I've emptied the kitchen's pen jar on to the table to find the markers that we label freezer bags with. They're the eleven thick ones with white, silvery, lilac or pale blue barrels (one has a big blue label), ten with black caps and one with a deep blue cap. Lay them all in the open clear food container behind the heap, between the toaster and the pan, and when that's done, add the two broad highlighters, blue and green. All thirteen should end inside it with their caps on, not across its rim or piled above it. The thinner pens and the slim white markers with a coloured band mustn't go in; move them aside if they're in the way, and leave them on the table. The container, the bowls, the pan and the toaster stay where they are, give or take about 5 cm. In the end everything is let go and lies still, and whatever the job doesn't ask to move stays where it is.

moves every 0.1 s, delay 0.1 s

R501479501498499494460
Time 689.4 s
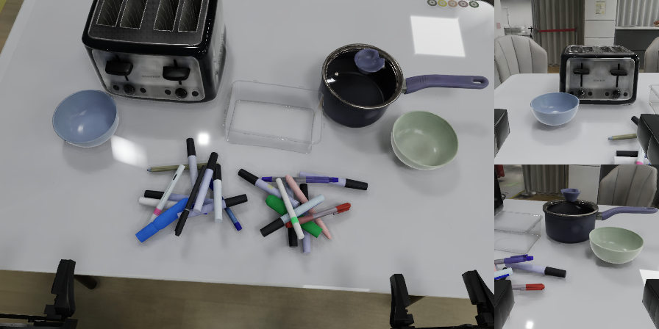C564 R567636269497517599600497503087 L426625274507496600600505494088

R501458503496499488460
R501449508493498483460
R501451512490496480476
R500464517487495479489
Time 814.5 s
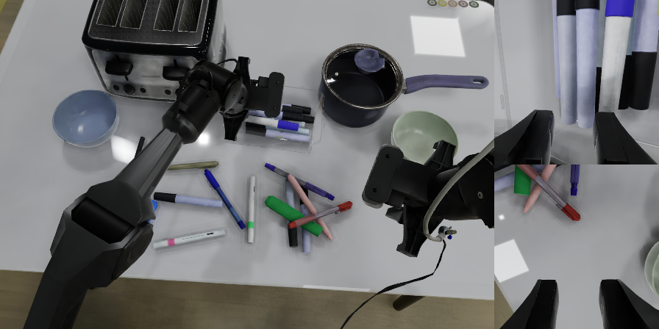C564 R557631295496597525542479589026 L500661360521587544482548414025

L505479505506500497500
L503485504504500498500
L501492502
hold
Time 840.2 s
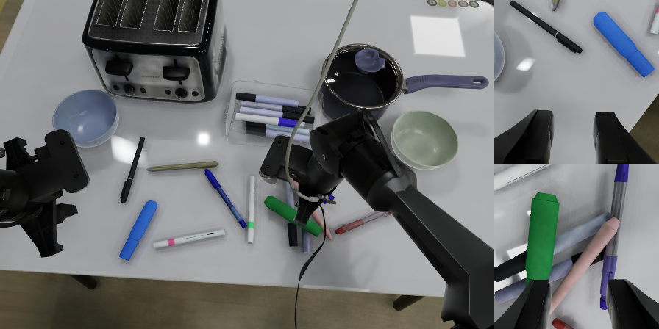C564 R526655308495600508544495590036 L431631297505595531538527411026

R468490498499510506500
R470490497499508506500
R474491497499507505500
R480491497500504505500
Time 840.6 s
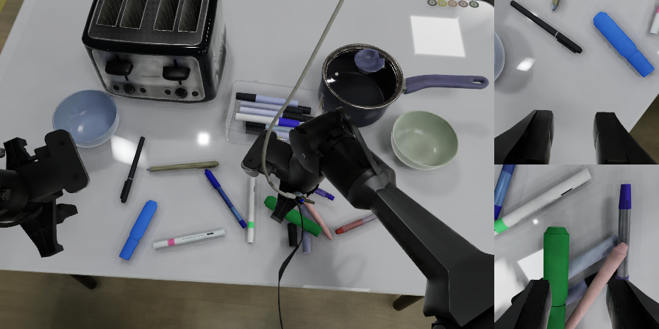C564 R519655308493599508553497585036 L431631297505595531538527411026

R483494497500503504500
R485496497500502504500
R485498498500501504500
R485498499500501505500
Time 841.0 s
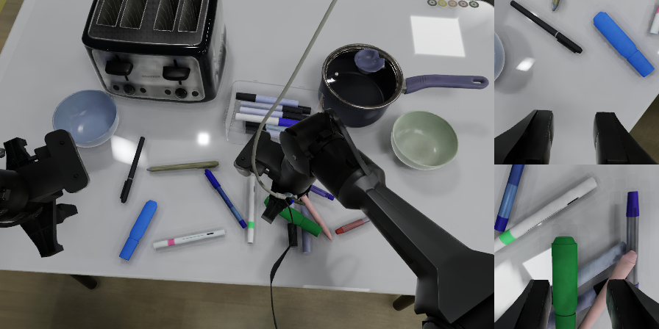C564 R517656308493600507556498583036 L431631297505595531538527411026

R485498500501501505500
R485496500502501505500
R486494500502501505500
R488493499501501504500
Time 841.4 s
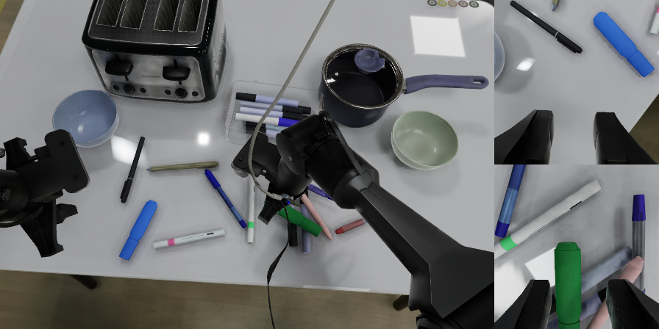C564 R516658308493600506557499582036 L431631297505595531538527411026

R489493499501500504500
R489493499501500504500
R489492499501500504500
R491492500502500504500
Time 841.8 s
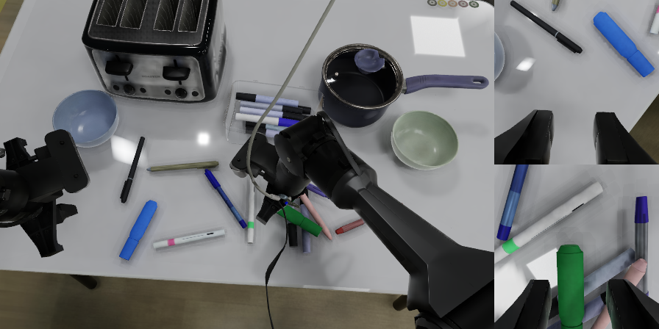C564 R515658307492600506558500582036 L431631297505595531538527411026

R493493501502500503500
R496494502
R498495501
R499496501
